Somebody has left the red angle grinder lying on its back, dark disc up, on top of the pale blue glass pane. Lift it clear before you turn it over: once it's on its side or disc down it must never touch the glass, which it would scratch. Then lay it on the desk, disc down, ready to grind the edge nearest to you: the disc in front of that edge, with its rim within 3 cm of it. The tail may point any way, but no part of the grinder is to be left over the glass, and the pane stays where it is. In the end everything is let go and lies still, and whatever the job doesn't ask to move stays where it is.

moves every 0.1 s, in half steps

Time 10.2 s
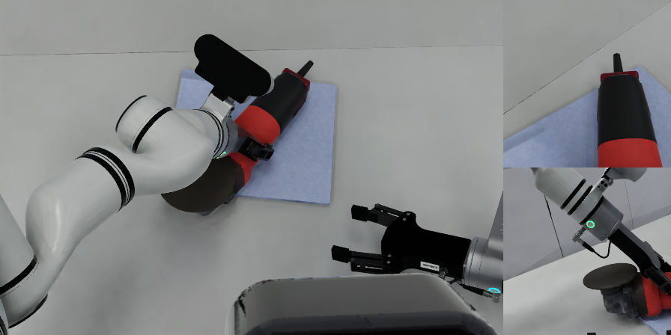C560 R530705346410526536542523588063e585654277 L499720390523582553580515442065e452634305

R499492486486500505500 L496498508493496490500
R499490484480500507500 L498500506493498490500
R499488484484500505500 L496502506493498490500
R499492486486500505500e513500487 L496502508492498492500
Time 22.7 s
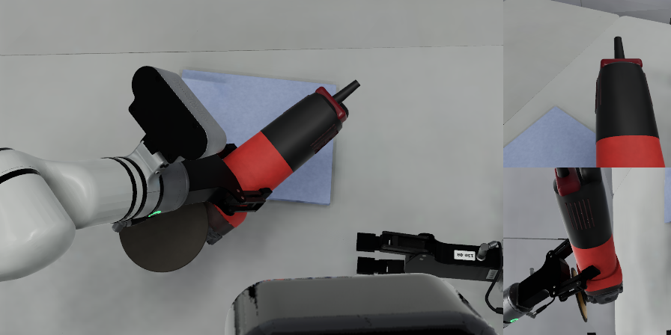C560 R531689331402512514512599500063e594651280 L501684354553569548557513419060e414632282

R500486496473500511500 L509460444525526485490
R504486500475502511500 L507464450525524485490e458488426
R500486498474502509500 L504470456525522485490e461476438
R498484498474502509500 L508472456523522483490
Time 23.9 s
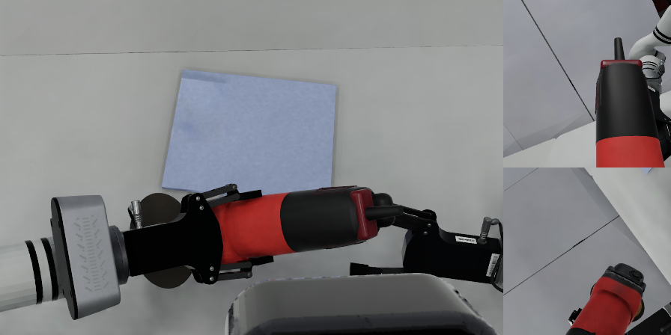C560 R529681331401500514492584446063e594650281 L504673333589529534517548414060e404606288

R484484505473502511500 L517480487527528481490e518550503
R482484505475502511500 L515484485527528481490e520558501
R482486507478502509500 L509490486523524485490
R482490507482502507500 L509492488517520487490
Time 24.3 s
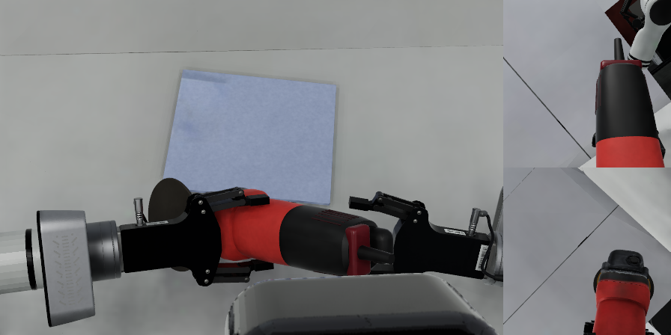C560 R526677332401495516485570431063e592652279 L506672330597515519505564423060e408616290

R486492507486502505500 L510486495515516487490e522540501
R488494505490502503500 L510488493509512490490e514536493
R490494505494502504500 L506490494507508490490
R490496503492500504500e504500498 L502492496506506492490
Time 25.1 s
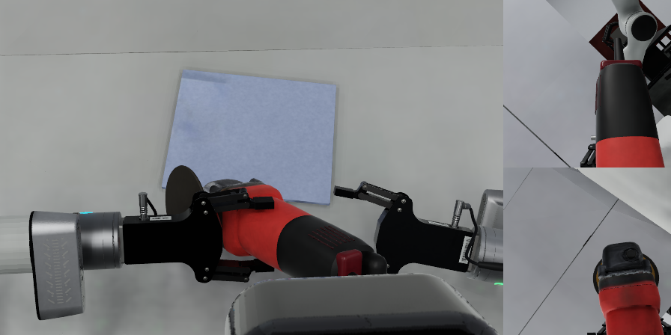C560 R522676334402493518481561423063e590653278 L507672329599508508500572431060e415624292

L504488500
L502488500
L502488500
L502490502
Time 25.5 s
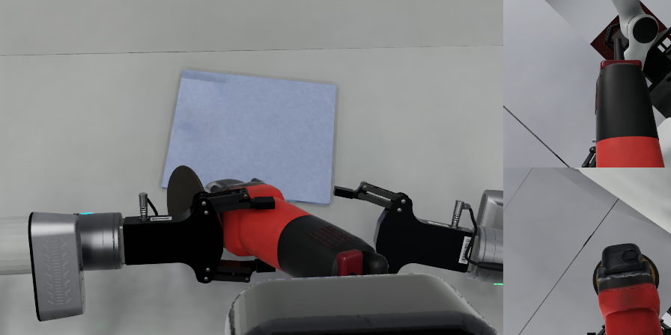C560 R522676334402493518481561423063e590653278 L507671329599506508501572431060e415624292

L502492502
L502496500
hold
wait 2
R494502496500502500500
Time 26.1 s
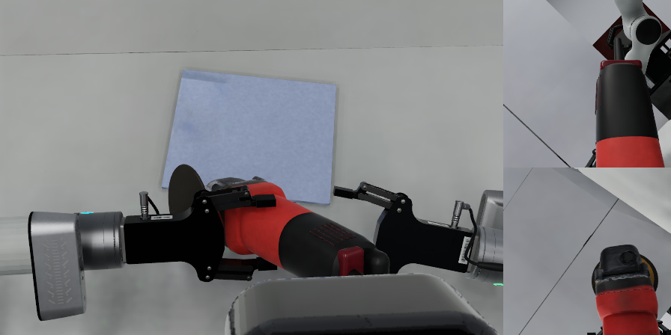C560 R521675334402493518481561423063e590653277 L507670329599505509502572431060e415624292

R486506493502506500500
R480506493
R478502495
R484496501
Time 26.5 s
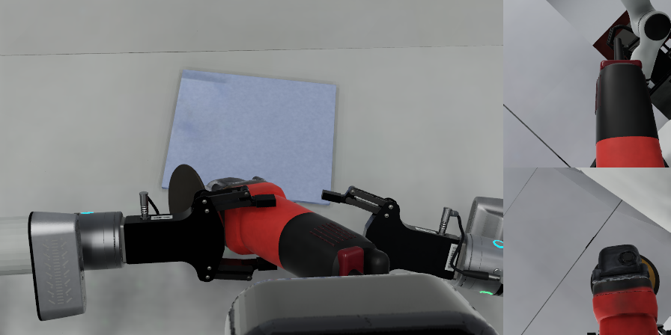C560 R518676333402492521479562424063e588655273 L507670329599505509502572431060e415624292

R488496503
R492494506504494492500e518494509
R490494503511488487500e527488519
R494492508515486485500
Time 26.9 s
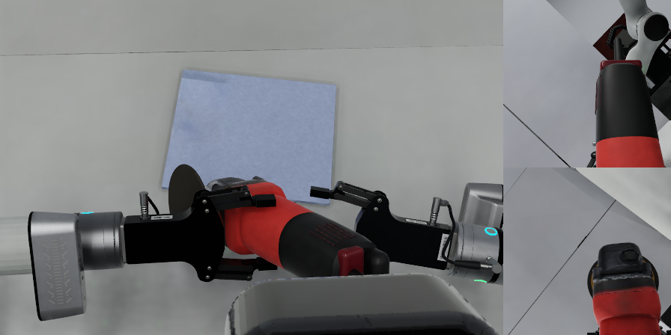C560 R516675334401496516485564425063e589654274 L507670329599505509502572431060e415624292

R488494503515486485500
R486494499511488487500
R486498497509490488500
R486500497509492490500
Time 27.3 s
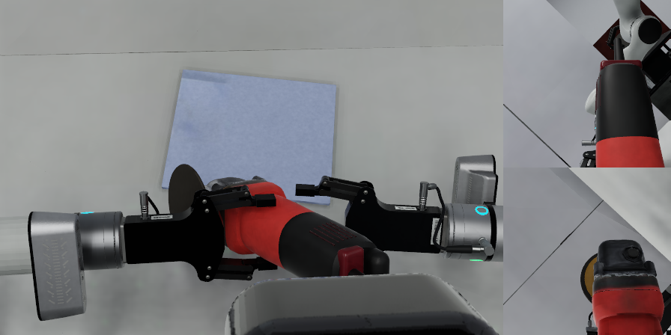C560 R513674334400504508497571430063e591652278 L507670329599505509502572431060e415624292

R486500499504496494500
R488502497e508496502
R486504497e508498500
R496502500
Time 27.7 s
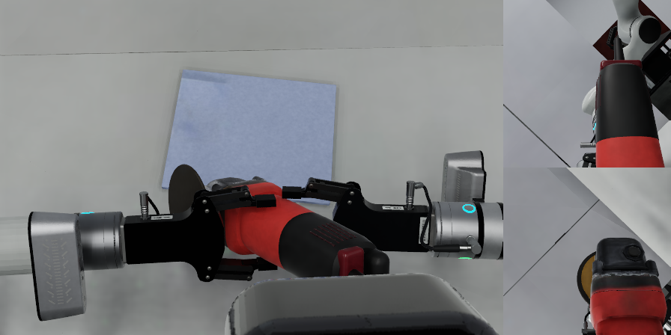C560 R510674333400506506500572431063e592652278 L507670329599505509502572431060e415624292

R500500500502500500460
R500500500500500500460
R500502500500500500460
R500502500500500500460
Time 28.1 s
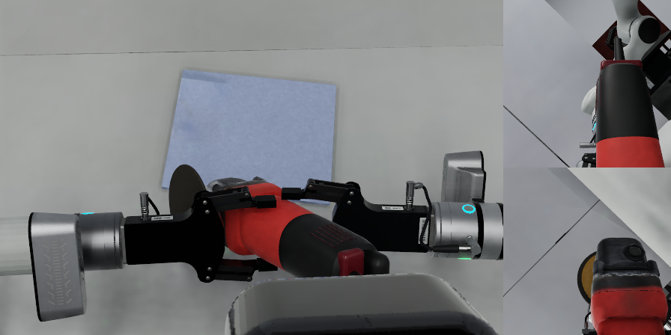C560 R510674333400506506500572431061e592652278 L507670329599505508502572431060e415624292

R500502500500500500460
hold
hold
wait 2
L498498502500500500514
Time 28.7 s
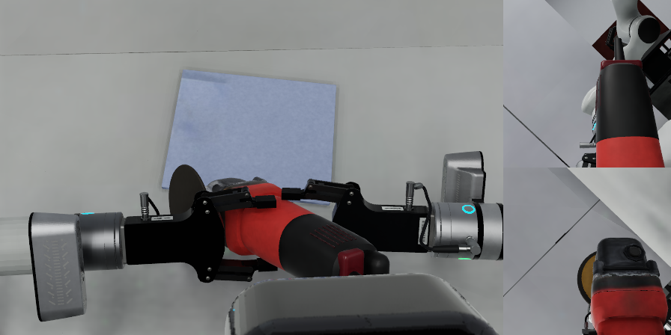C560 R510674333400506506500572431061e592652278 L507670329599506508502572431060e415624292

L498498502500500500505
hold
R500496498 L500504500
R500496496 L500504500
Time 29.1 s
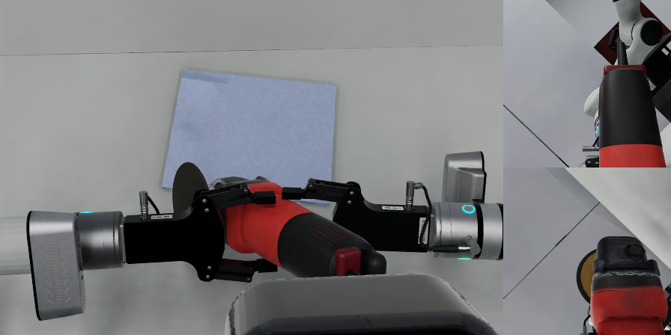C560 R510675333400506507500572431061e592652278 L507669329600505508503572430065e415624292

R500496498 L500506502
L498506502
L494506500
L488504497
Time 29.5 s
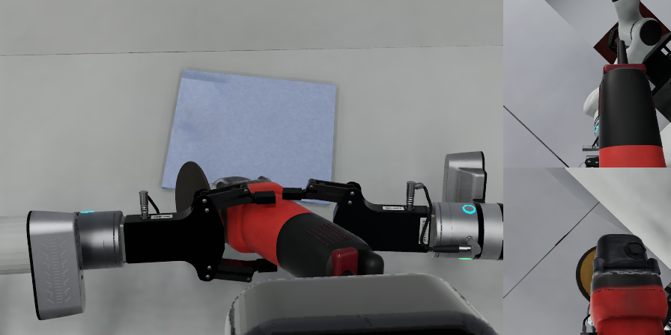C560 R510675333400506507500572431060e592652278 L507669329600504508502572431065e415624292

L480504497
L472504499
L464506500
L460508500
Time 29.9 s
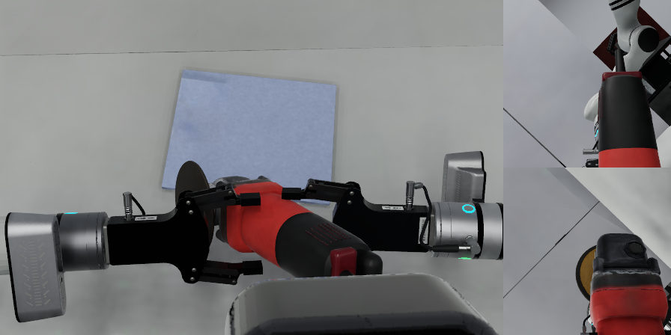C560 R510674333400506506500572431060e592652278 L504668328600503507503572431065e414623291

R502502500508496498490e515490517 L454508500
R504506500514492495490e517484529 L450508499498496504500
R509502514522488493490 L443512487498494506500
R511494525532486496490 L437510481498490508500
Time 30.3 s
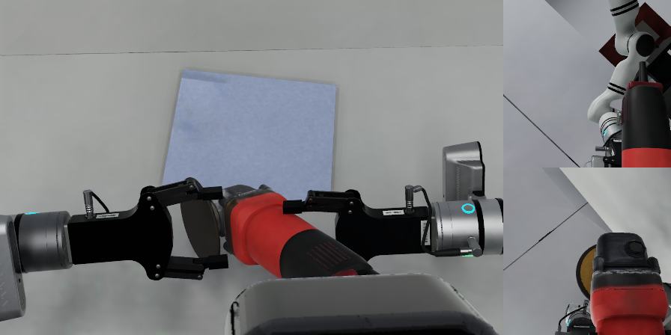C560 R511679332401513499511580441060e594649284 L493665328599502511506572431064e410621288

R507496518530486496490 L429506476498484508500
R505498514528486493490 L425504474498480508500
R503494514520490495490 L441512475496484508500
R505496514520490495490 L443508475496480506500
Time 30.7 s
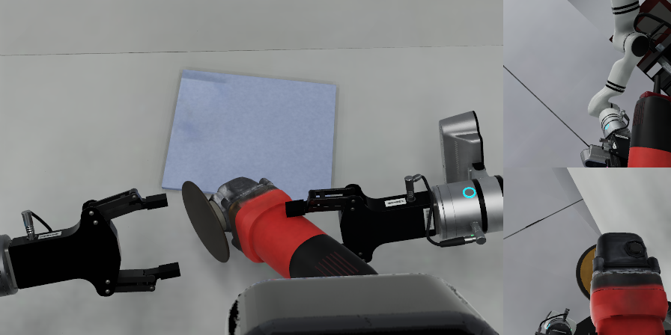C560 R513681334402520492521588457060e594645292 L482661325597502523515573433064e401615278

R505500512528488495490 L437502471496476506500
R503498510520492497490 L449512471494482508500
R503496512520492495490 L463514478496486508500e485486451
R505500512528488491490 L469510480496488506500e486488453
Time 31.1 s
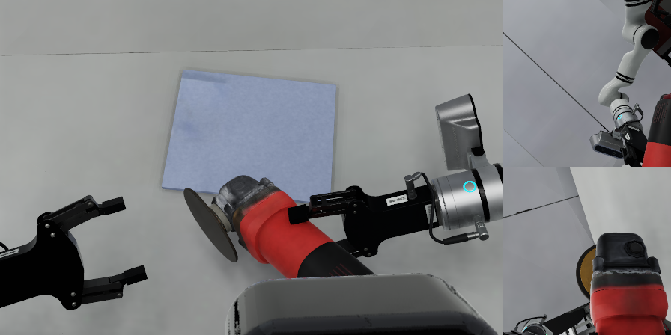C560 R515684334405528487530592475060e594642296 L473658322594502535523573435064e397611268

R505504516535486490490 L477520479494492506500
R505504518534486492490 L489524485496498506500
R505506518534486492490 L497522490498500506500
R505506516535486490490 L499520490
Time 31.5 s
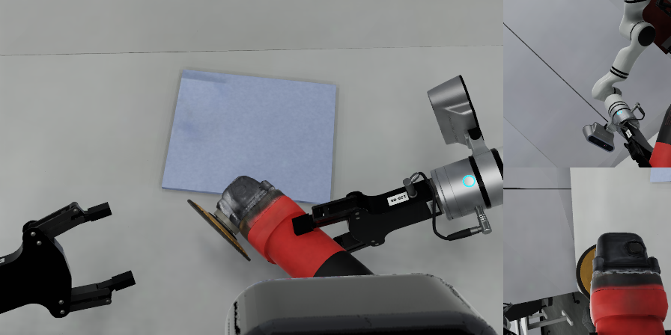C560 R517688335410540483540592501060e595639299 L471658321593502538524573436064e396610265

R503506518535488490490 L499520490496502504500
R503504516535488490490 L499522490496502506500
R505508516535490490490 L500514492
R505508516534490492490 L500508496
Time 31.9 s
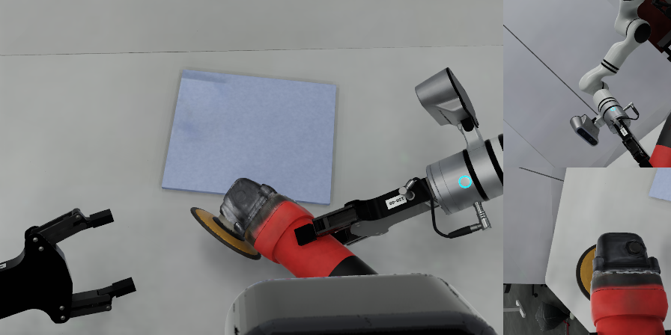C560 R519692336416552485547584528060e597639298 L471660320593505537523572435064e396610264

R505510518534490492490 L498506498
R503510516535490490490 L500504498
R503510516537490490490
R503510518537490490490
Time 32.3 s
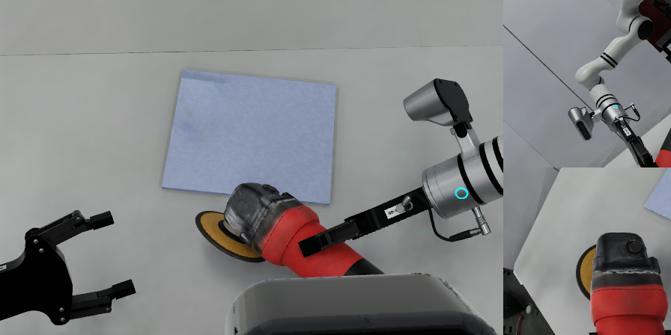C560 R521696337423563491550569552060e599640294 L471661320593505537522572434064e396610264

R503512518537492490490
R503512518536492492490
R501514518536492492490
R503516520537494490490
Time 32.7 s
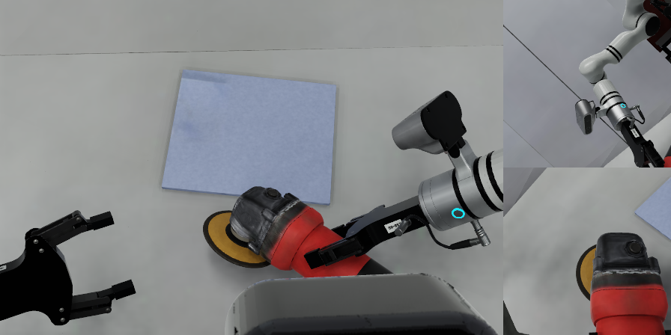C560 R522701338429570499551552569060e602642290 L471661320593505537522572434064e396610264

R501514520539494490490
R499516520538494492490
R499520520538494492490
R499522520538494492490
